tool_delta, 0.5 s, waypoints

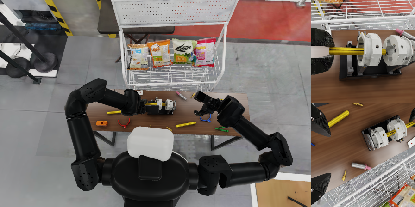R 259 1139 409, -30 89 34, 45 -18 87, 80. L -73 1214 446, 17 87 46, -9 48 -87, 17. Camera 1327, -1 94 35, 100 1 0

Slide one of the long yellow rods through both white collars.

R500500500500500500501 L510500503500500500483
